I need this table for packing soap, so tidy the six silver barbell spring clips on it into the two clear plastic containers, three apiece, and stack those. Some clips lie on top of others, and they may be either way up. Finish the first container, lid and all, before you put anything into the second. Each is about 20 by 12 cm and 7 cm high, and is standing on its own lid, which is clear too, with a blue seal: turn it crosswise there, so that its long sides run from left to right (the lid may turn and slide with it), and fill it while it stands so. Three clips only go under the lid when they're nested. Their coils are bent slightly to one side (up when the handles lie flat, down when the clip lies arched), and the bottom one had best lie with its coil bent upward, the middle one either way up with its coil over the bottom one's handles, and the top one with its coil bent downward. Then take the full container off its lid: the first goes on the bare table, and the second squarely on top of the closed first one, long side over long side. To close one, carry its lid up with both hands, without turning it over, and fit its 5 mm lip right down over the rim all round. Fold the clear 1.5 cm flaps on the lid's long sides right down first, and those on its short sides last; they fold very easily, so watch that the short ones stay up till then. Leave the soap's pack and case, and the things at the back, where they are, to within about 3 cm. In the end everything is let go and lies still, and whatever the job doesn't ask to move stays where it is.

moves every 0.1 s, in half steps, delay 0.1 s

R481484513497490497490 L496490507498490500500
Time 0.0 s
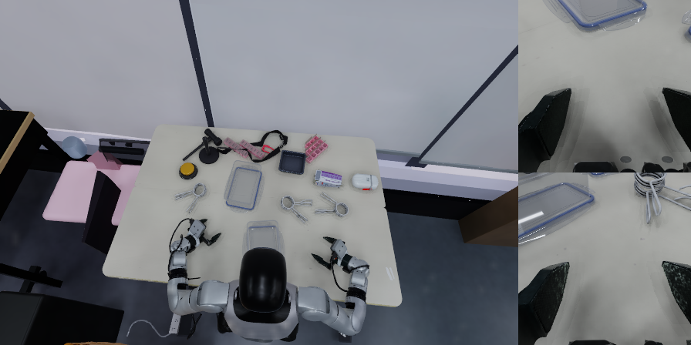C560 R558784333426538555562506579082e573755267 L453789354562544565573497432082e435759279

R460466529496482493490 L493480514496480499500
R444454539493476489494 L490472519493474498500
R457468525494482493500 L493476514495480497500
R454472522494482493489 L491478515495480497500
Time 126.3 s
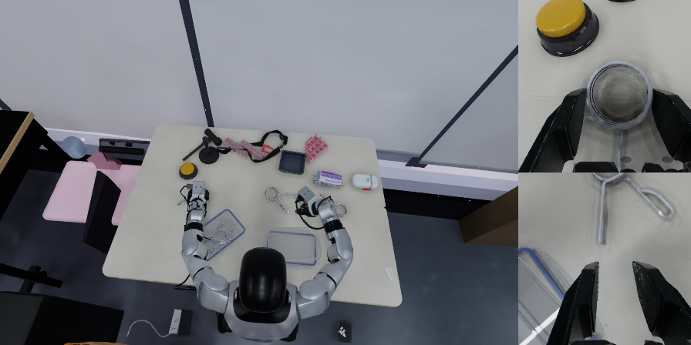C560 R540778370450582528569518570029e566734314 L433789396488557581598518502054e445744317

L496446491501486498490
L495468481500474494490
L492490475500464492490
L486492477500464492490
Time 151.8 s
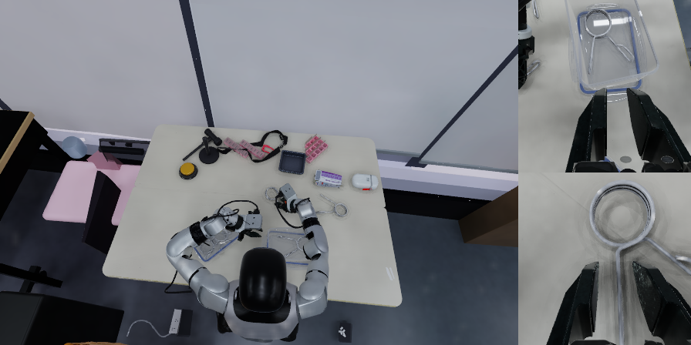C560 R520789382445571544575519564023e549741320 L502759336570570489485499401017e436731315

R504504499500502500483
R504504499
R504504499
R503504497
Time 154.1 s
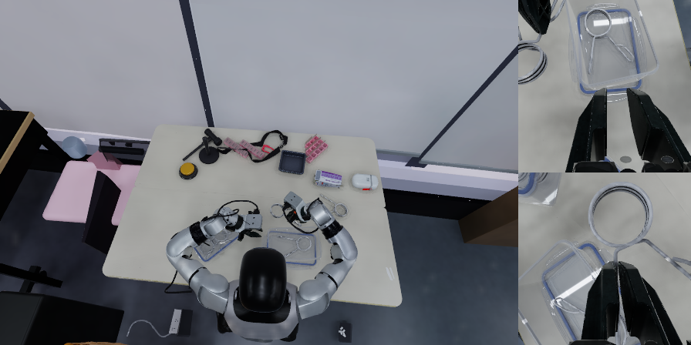C560 R527765354448584516557520580004e569729313 L502759336570570489485499401017e436731315

R503484417494474493497
R505488422495476495497
R499488447498484499497e521474478
R500494459500486500497e519472479
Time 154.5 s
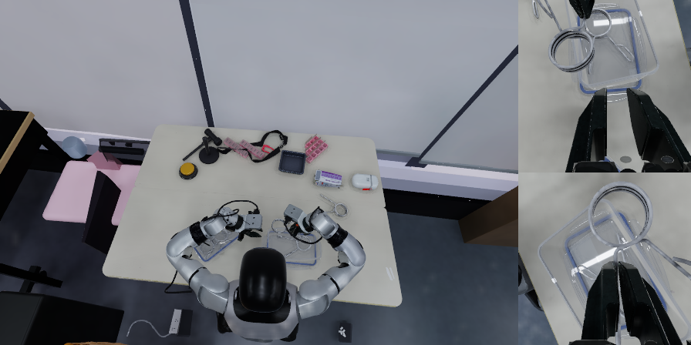C560 R529764339452587504546522586004e574727309 L502759336570570489485499401017e436731315

R496500462498486500497
R496504462498486500497
R496500470500490500497
R498498478500492500497
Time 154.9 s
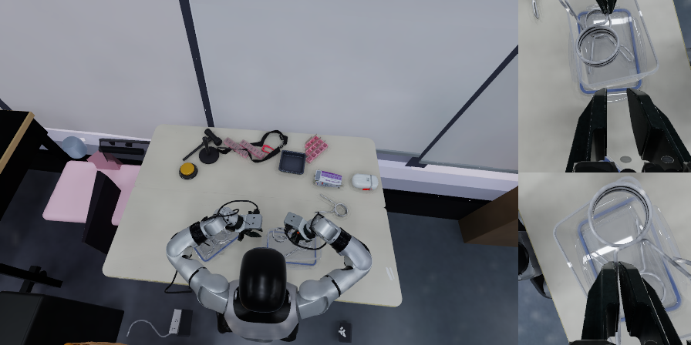C560 R530765332454589498541523588004e576723305 L502759336570570489485499401017e436731315

R498496484502494500497e507478488
R499496488502494500497e507476488
R498498486
R494502483499494502497
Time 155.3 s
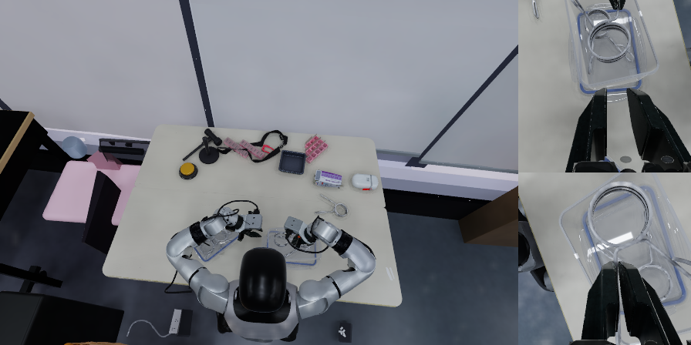C560 R530765329456590497539522590004e577721304 L502759336570570489485499401017e436731315

R497498488500494502497
R496498493
R496496499
R495496503
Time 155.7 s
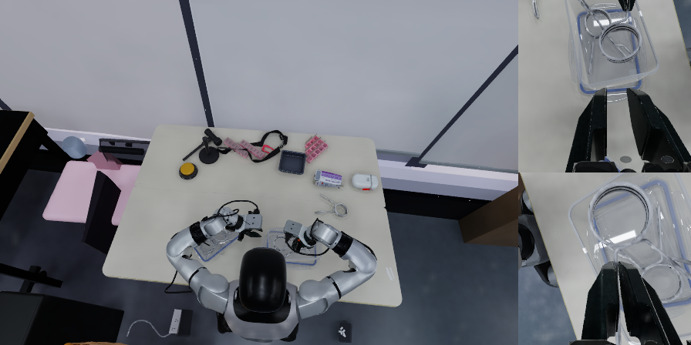C560 R530765327456590495536523590004e578721303 L502759336570570489485499401017e436731315

R495496505
R498496507
R498496507
R497496505
R499498504
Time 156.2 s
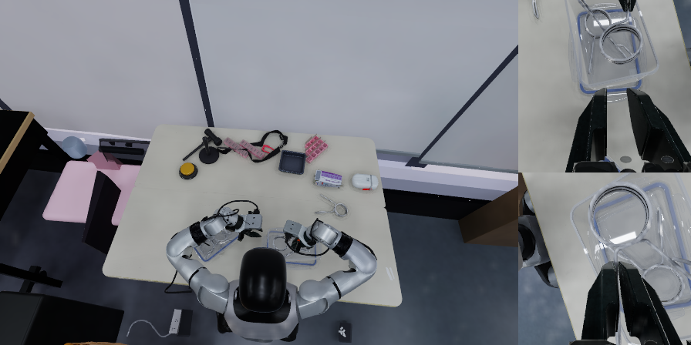C560 R530765327455589495536523591004e578721303 L502759336570570489485499401017e436731315

hold
hold
R499516502504502501497
R499534502506504499497
R499546502506504499497
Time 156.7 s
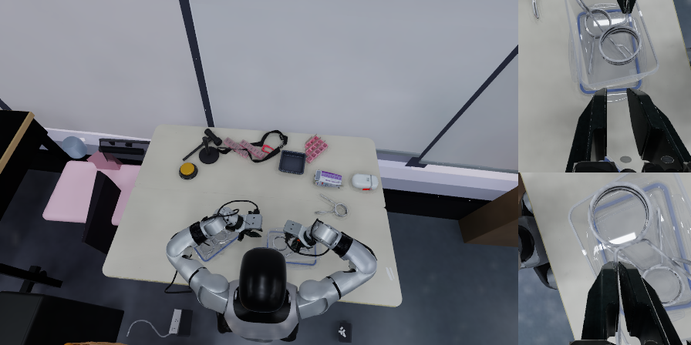C560 R530767327455589496537522590004e578722303 L502759336570570489485499401017e436731315

R496542501
R496536499
R498532500
R498528499
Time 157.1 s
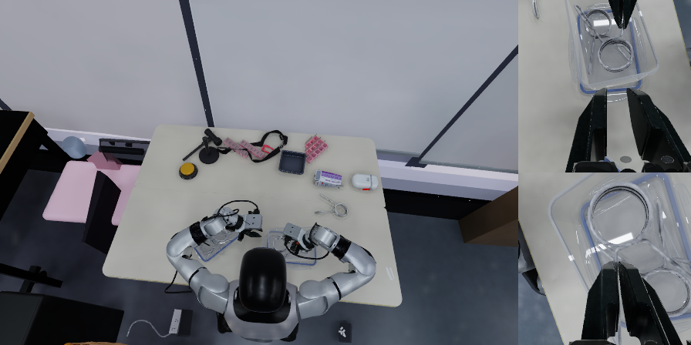C560 R530774327455589498539521590004e579725302 L502759336570570489485499401017e436731315

R498524499
R498520500
R498518500
R498520499
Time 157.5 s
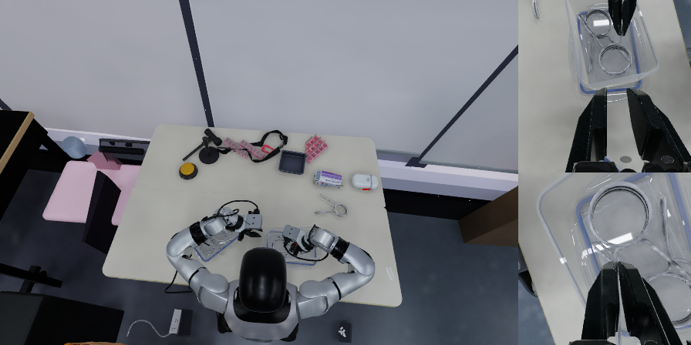C560 R530778327455590499538520590004e578727302 L502759336570570489485499401017e436731315

R497520497
R500514498
R500508498500498500515
R500504498500498500515
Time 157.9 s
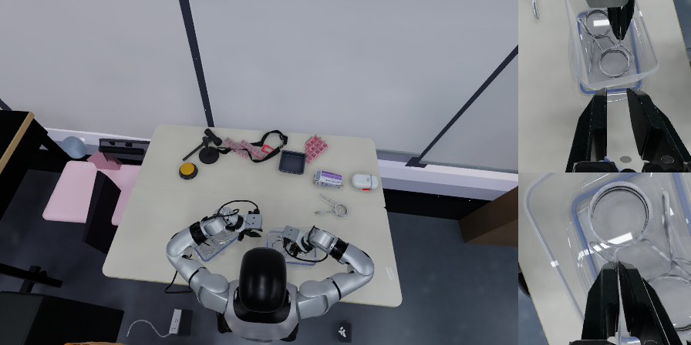C560 R530780328456590499538520590005e578729302 L502759336570570489485499401017e436731315

R499504496500498500511
R501504496
R501502496
R501502496
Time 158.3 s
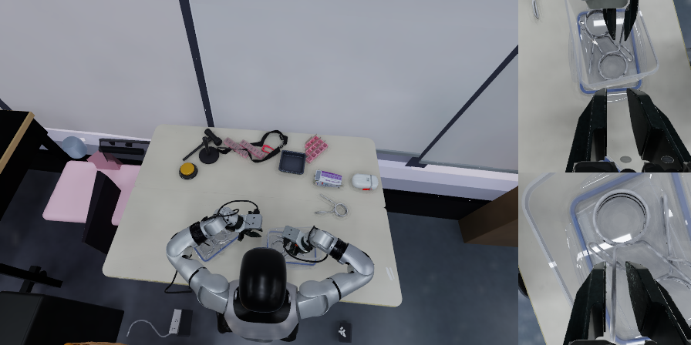C560 R530780328455589499538520590017e578729301 L502759336570570489485499401017e436731315

hold
hold
hold
hold
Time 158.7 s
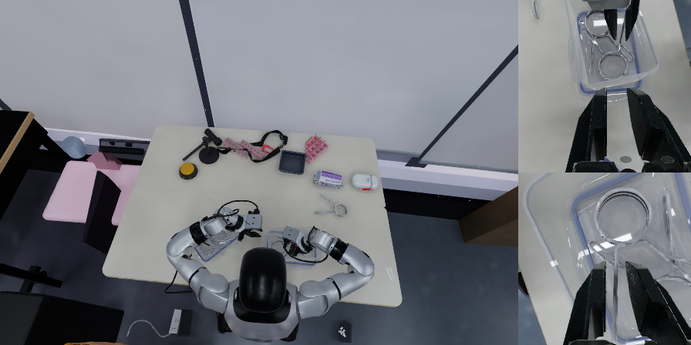C560 R530781327455589499537520591017e578728301 L502759336570570489485499401017e435731314

hold
R500484500 L476500519500486502500
R500468500 L451500535502474501500
R498460500 L444498541502470500500
R502456508500502500500 L445494543501470498500
R509452512501502498500 L442494546501468498500
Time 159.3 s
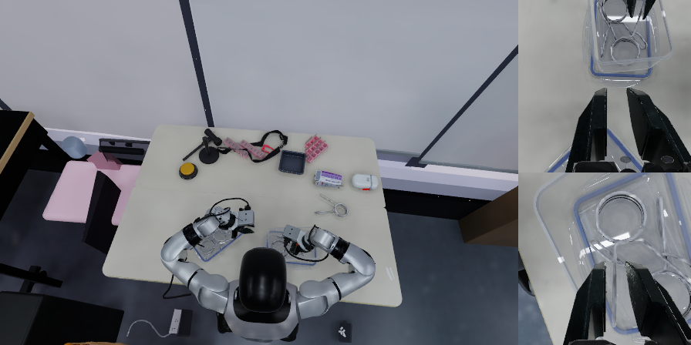C560 R530776328457590500538519591017e579726301 L495760341570571498499499400017e432730310

R512454515503504497500 L443494543502468500500
R527466532509506494500 L447494542502470500500
R541476549512508491500 L447494542501470498500
R556482566519510485500 L442496546501468498500
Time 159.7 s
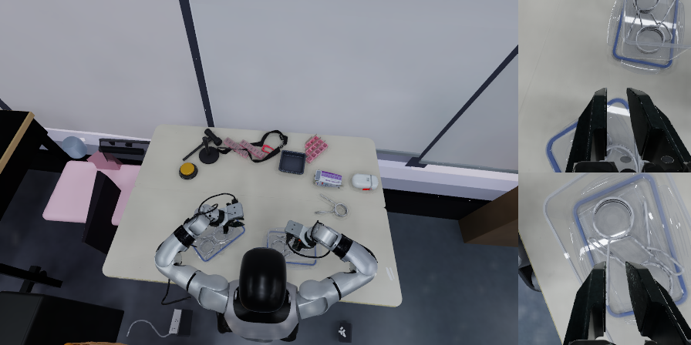C560 R533770331459591503540515591017e579722302 L485759349569571512517499402017e429729306

R559490570520510482506 L462496530501480498500
R559492570520510482506 L483494515502490500500
R561494571520510482500 L497496503
R543494549514508488500
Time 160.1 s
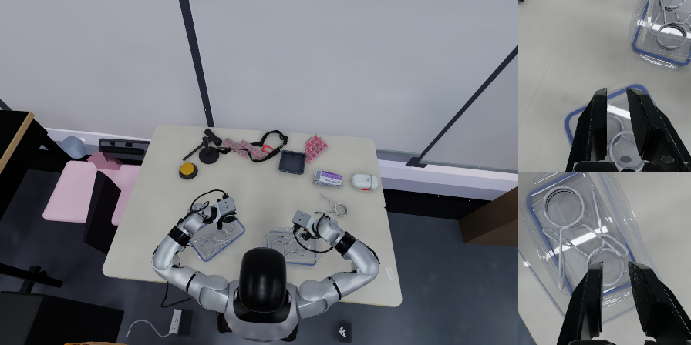C560 R543768342468594515545501589022e579720301 L478759353568571520529500404017e428728305

R544496551514506488500
R547496556517506487500
R557496570523508484500
R538496550516506490500
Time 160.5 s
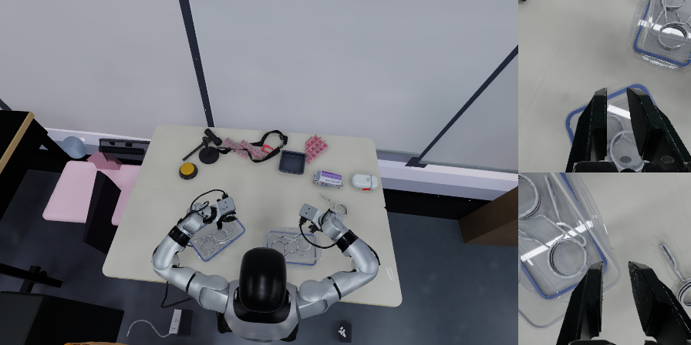C560 R551768350477594524549490587022e578719302 L478759354568571520529500404017e428728304

R538498552515506488505
R544498559517506487505
R555500569521506484500
R541496549515504488500
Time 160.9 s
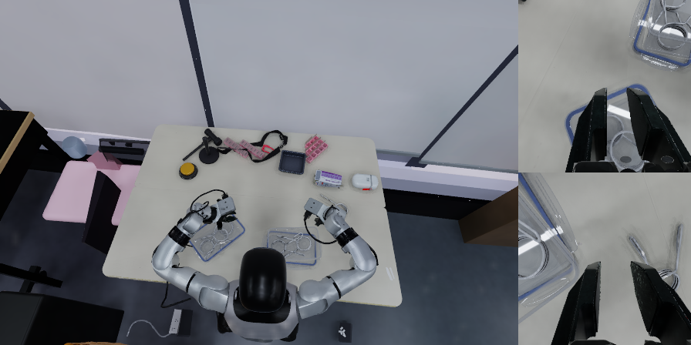C560 R559769359484593532551480584026e577720304 L478759353568571520529500404017e428728304

R541500549517504487500
R545504557519506485500
R550508566521506484500
R541506549515506488500
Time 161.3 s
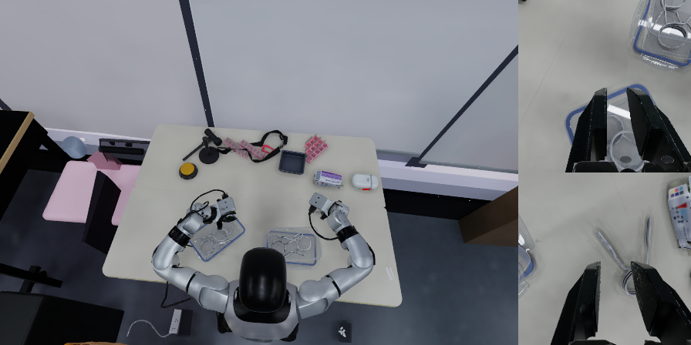C560 R567771369493590542551467579026e576723306 L478759353568571520529500404017e428728304

R537506540514504490500
R532506535512504491500
R528508536512504491500
R526504530510504491500
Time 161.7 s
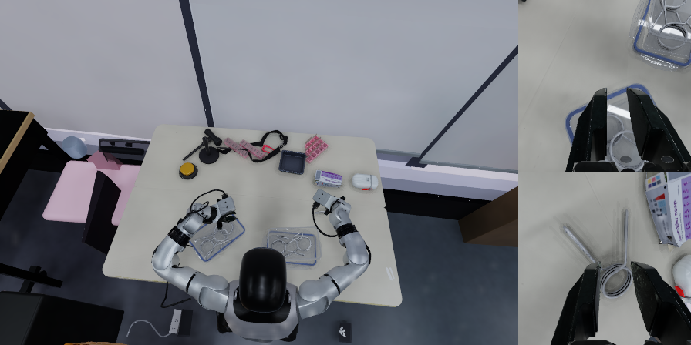C560 R572773374498588547551460576026e574725308 L478759353568571520529500404017e428728304

R523502525508502492500
R518502520507502494500
R515502519507502494500
R513500517507502496500
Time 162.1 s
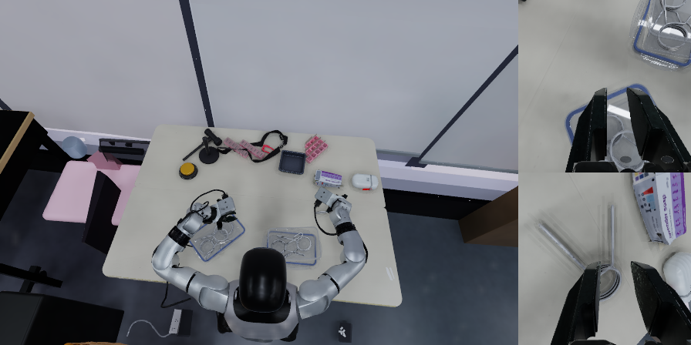C560 R575775377502586551551456574026e572727310 L478759353568571520529500404017e428728304

R513500517507502494500
R512500515507500494500
R509498512
R506496509
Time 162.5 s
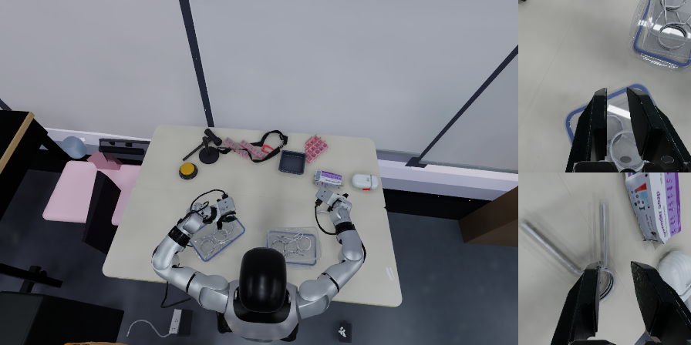C560 R577776380505585553550452572026e571728311 L478759353568571520529500404017e428728304

R501496506
R499496504
R499494504
R501494504
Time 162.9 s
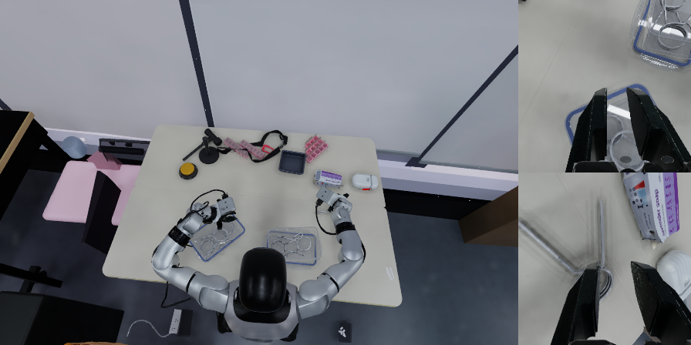C560 R578776380505584554550451572026e571728311 L478759353568571520529500404017e428728304

R501496504
R499494504
R499496504
R499496502
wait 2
R501520506501498506500
R502536508504498507500
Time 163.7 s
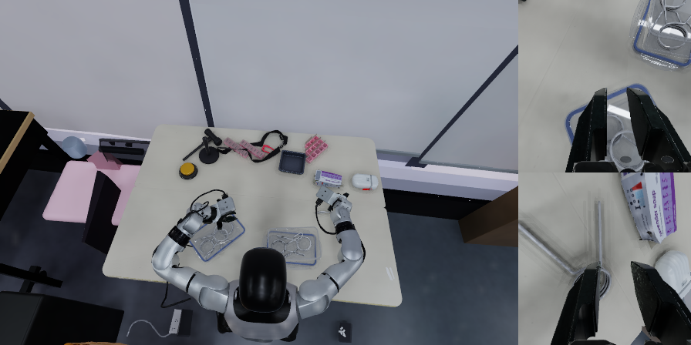C560 R577775380505584554550451572026e571728312 L478759353568571520529500404017e428728304

R502544510504496509500
R503528505504498507500
R500522506503498505500
R501522506
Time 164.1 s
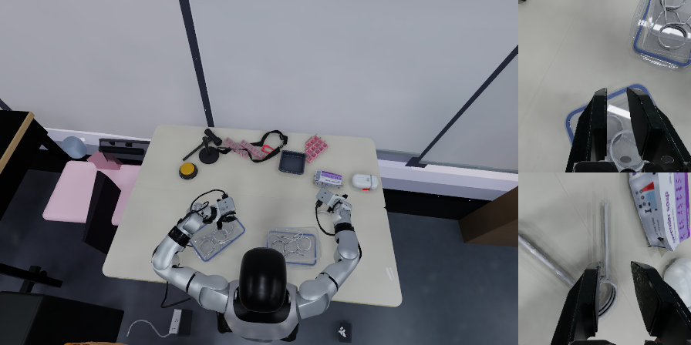C560 R578781382501583556550451572026e569732313 L478759353568571520529500404017e428728304

R499524504
R503522503
R506516500
R502518501
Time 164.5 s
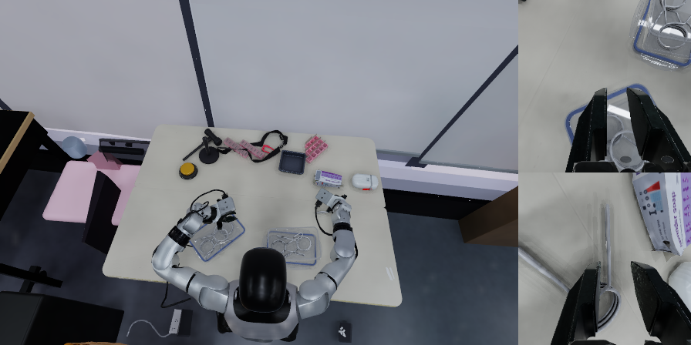C560 R577784383500582557550451571026e566734314 L478759353568571520529500404017e428728304

R504518499
R500520502
R504514499
R503510497
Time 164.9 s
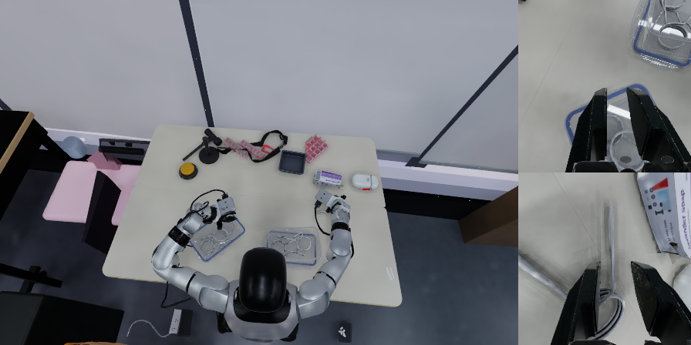C560 R577787384500582557550451571026e564735316 L478759353568571520529500404017e428728304

R503502497
R503502497498500500473
R501502498498500500473
R501502498498500500486
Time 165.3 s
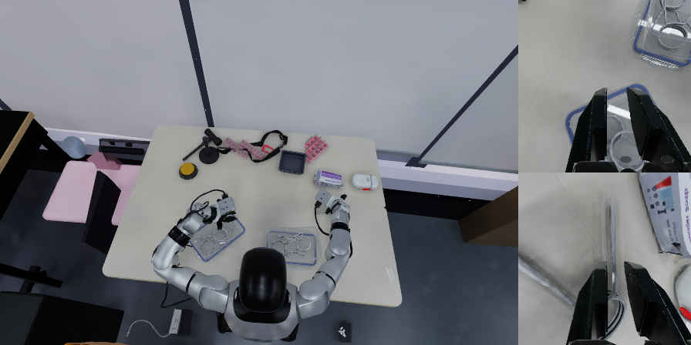C560 R578787384500582557550451571010e563736316 L478759353568571520529500404017e428728304

R498500499500500500495
R500500500500500500495
R500502500500500500495
hold
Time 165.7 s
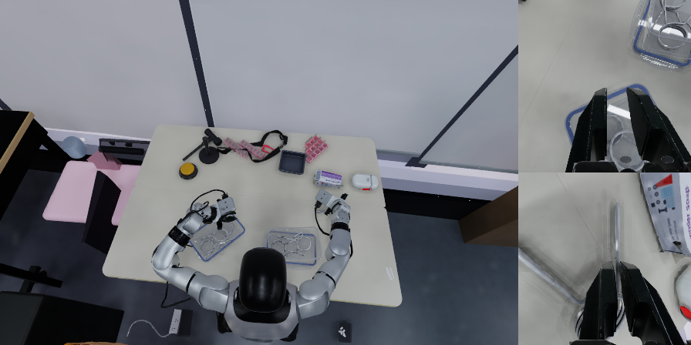C560 R578788384500583556550451571006e563736316 L478759353568571520529500404017e428728304

hold
hold
hold
R500474498
R500448498
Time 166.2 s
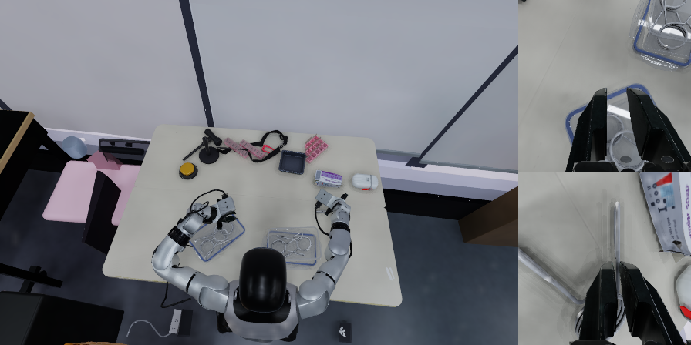C560 R578787384501583556550451571006e564735316 L478759353568571520529500404017e428728304

R485428491497496503495
R465422484496492507495
R447418464490486511495
R431414449487482514495
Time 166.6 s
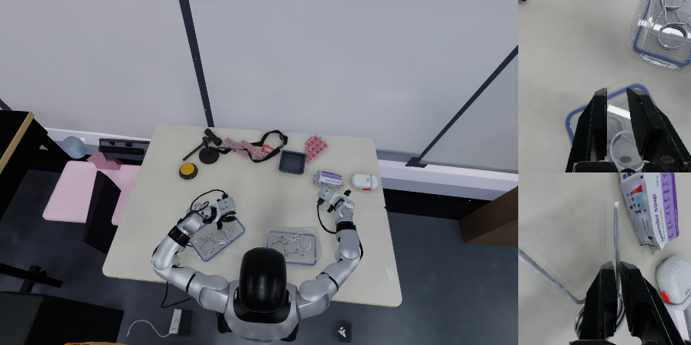C560 R577775381500584554549453573006e570728312 L478759353568571520529500404017e428728304

R424428445485482514495
R427444447487484514495
R431454447489486513495
R453466469496490509495
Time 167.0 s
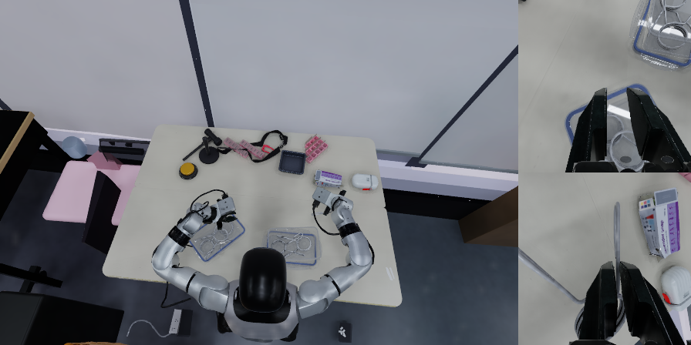C560 R565764371489589545544464582006e575720306 L478759353568571520529500404017e428728304

R451470469496490509495
R445470462494488510495
R434464451492486510495
R452474467496490507495
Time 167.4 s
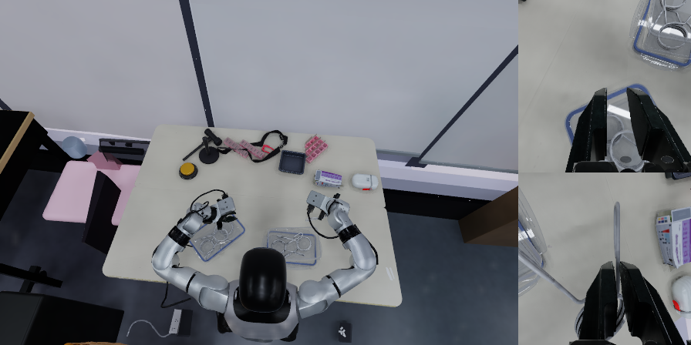C560 R558760365483590540541469586006e577718304 L478759353568571520529500404017e428728304

R450482465496490507495
R446486458496490507495
R433482449494488510495
R452484467498492507495
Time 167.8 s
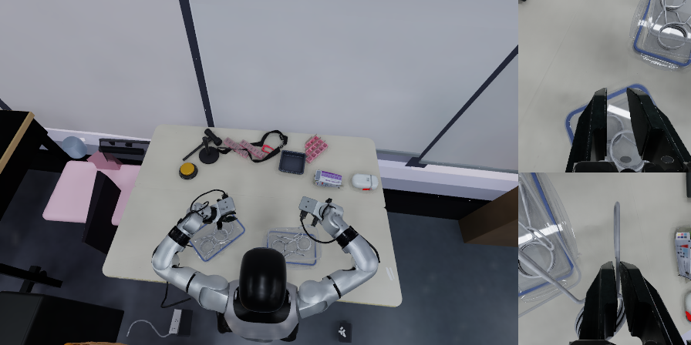C560 R550759357478591534536475590006e577716303 L478759353568571520529500404017e428728304

R452492467496492507495
R447500462496490507495
R436504452494486510495e497520511
R454502464496490507495e496520509
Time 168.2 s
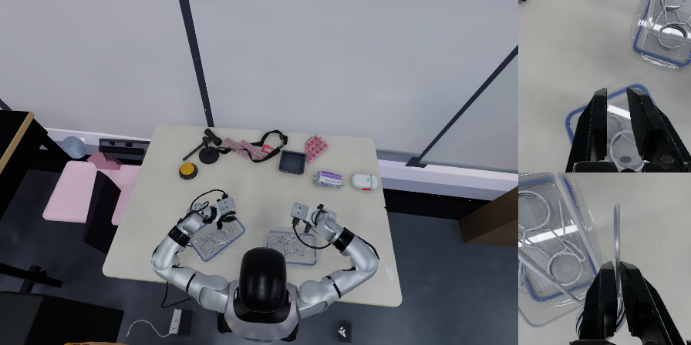C560 R541759350474592528531481593006e577716304 L478759353568571520529500404017e428728304

R463500474498492507495
R468500481499494504495
R468508479497494505495
R473508482499494504495
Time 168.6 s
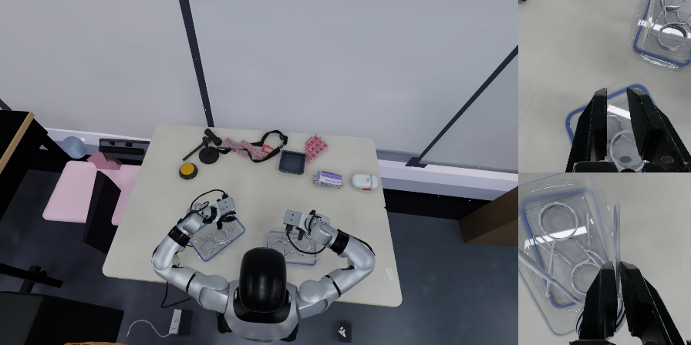C560 R535761344470593523527485595006e576719305 L478759353568571520529500404017e428728304

R478504487499496504495
R481502490499496504495
R483502492
R485502491500498506495
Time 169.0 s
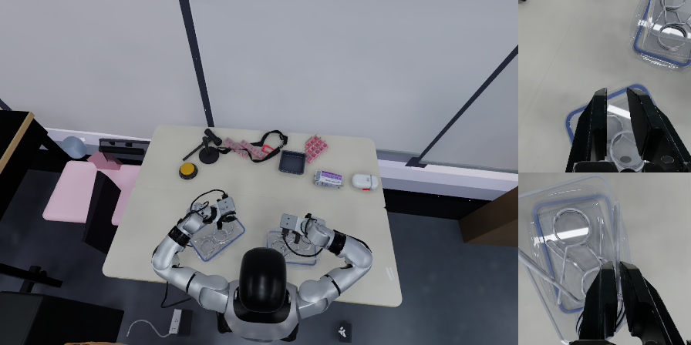C560 R531763341469593520524487596006e575720307 L478759353568571520529500404017e428728304

R483502492e500496500
R484500494501498504495e498494500
R488500493
R493500498
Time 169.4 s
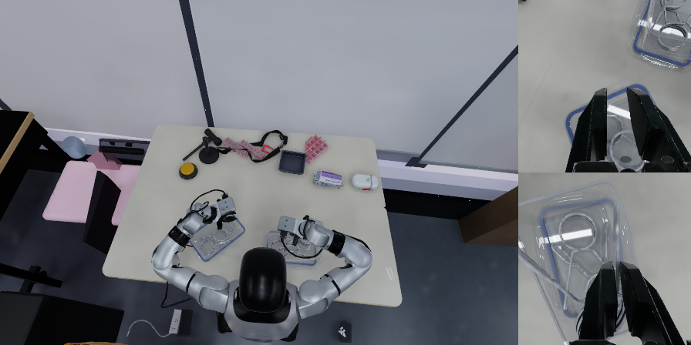C560 R530764340468593520524488596006e575720307 L478759353568571520529500404017e428728304

R496498501
R497496503
R495496503
R494496501
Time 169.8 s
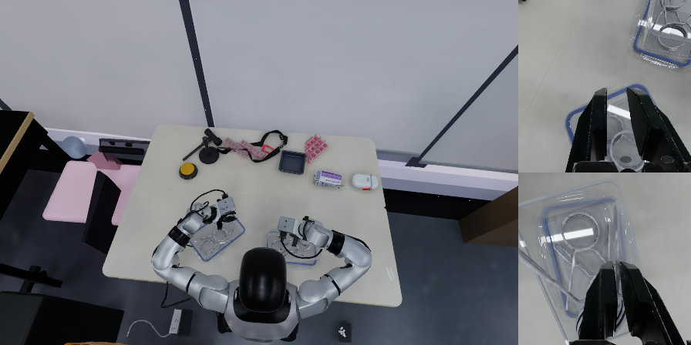C560 R530765339468593519523488597006e575720307 L478759353568571520529500404017e428728304

R495496503
R496496501
hold
hold
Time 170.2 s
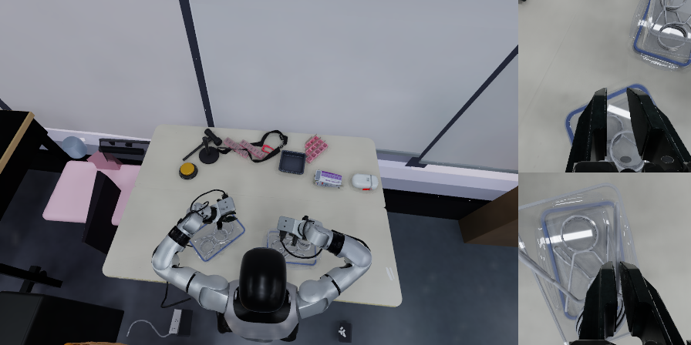C560 R529764340467592520523488596006e575721307 L478759353568571520529500404017e428728304

hold
hold
R501520498498496499495
R501538496495492497495
R501536496497492497495
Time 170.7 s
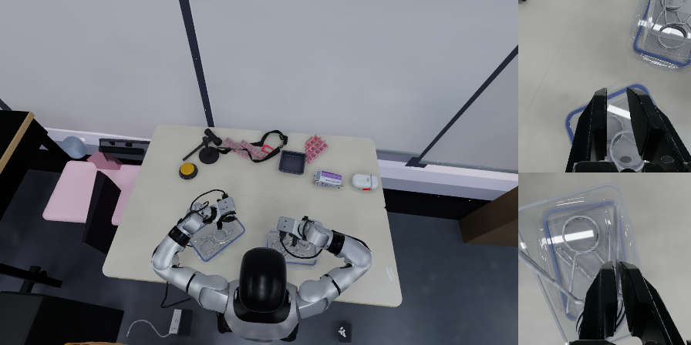C560 R529766339467593518522489597006e575721307 L478759353568571520529500404017e428728304

R501532498
R502530501
R501530504
R501524504
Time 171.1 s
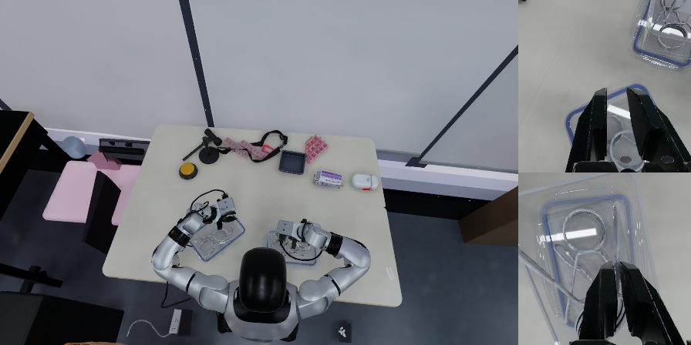C560 R529771338467593516520491598006e575724307 L478759353568571520529500404017e428728304

R503518503
R503516503
R501516504
R501518504
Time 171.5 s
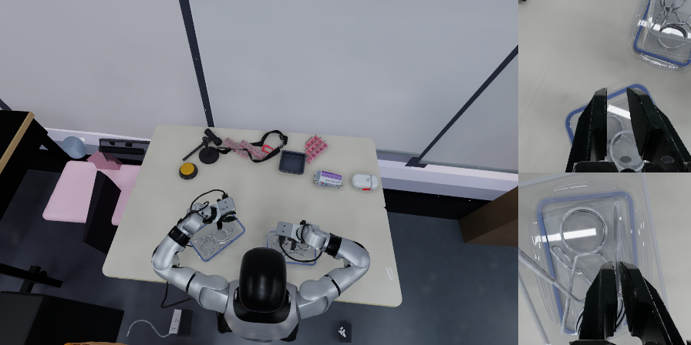C560 R529775338467593516519490598006e575726307 L478759353568571520529500404017e428728304

R503518503
R502512501502500500514
R502506501502500500513
R502502501501500498510
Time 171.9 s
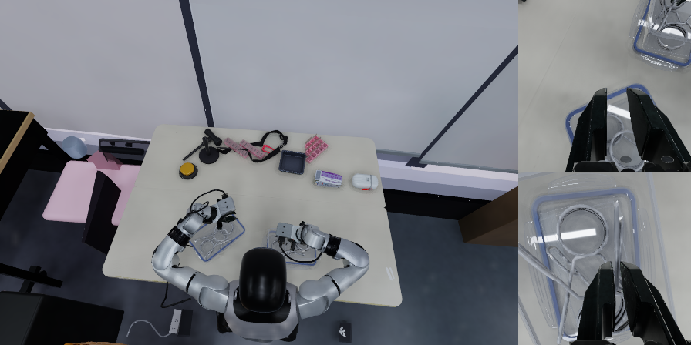C560 R529777338467593516520490598012e575727307 L478759353568571520529500404017e428728304

hold
hold
hold
hold
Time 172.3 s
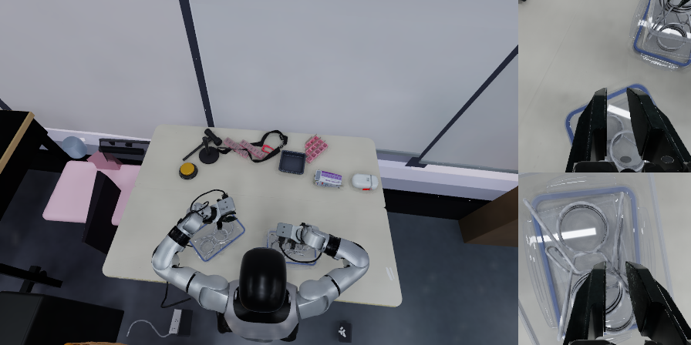C560 R529777338467593516520490597017e575727307 L478759353568571520529500404017e428728304

hold
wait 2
R498488500 L528504497500504500500
R498476500 L558510493500508500500
R498468499 L581514487500512500500
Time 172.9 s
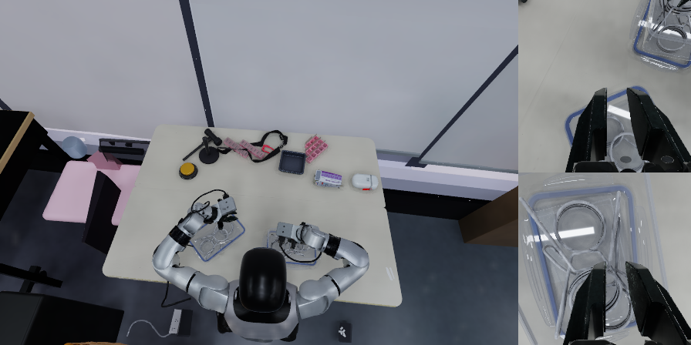C560 R529776339469593518520488597017e575726307 L481759354568570520528500404017e429728305

R497476495 L557514488498510500500
R505476488495498505500 L555514488496510501505
R512474482496496509500 L565514490498510500505
R513466480497492511500 L583516487498512500500
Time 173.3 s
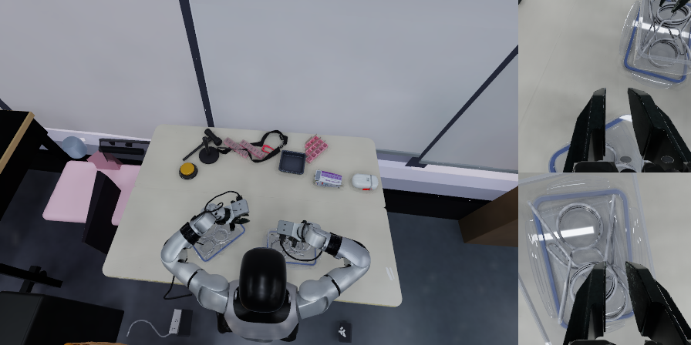C560 R530772339468593517520489597017e576724306 L492761352570570516522500402020e433732311

R502476485498492509500 L555514490499508502500
R512486474495488512500 L555514490499508502500
R524488465494486518500 L563514490500510502500
R537488460495482520500 L581516487500512502500
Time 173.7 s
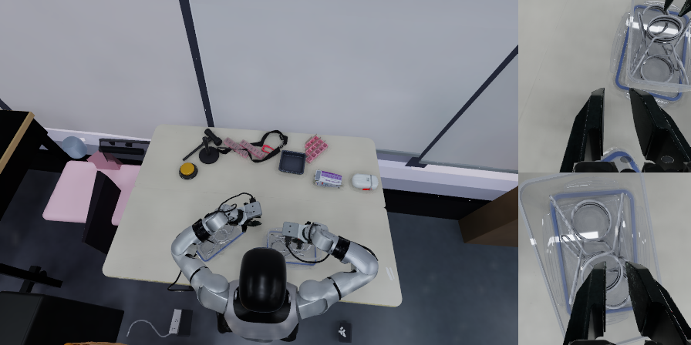C560 R534769335462592513517493598017e579720300 L504763350571570511516499401022e440735317

R517488471498484517500 L552512495500506502500
R515488471500482516507 L552514495501506504500
R523492469496484517507 L559512495501508504500
R533492467496484517500 L570512490500512502500
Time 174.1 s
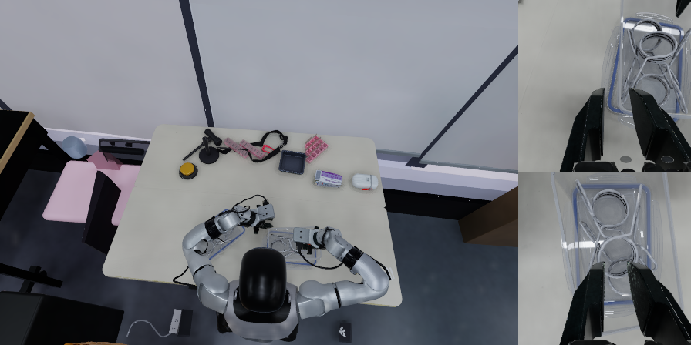C560 R539767329453588508510496599021e583716289 L515764348571570507511498401022e448737322

R522492472496484517500 L555512496502508501500
R521496470496486516500 L531510500
R520498472495488514500 L515502500
R520500474495492512500 L505498503
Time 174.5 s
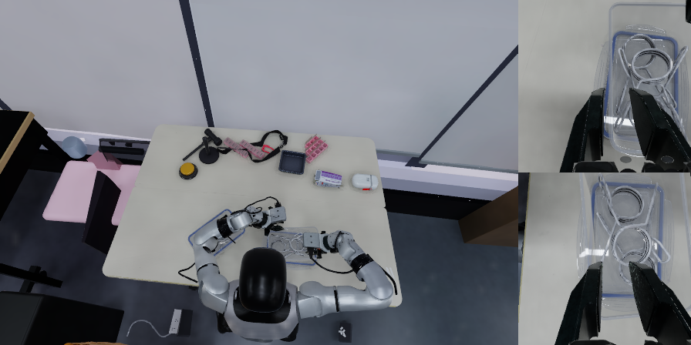C560 R544766325445584502501498600023e583712282 L523766347571570503507497400022e455738324

R517500479496494509500 L506496500
R516500481496496507500 L506498500
R514500484496496507500 L506498499
R514502482494496508500 L504498499
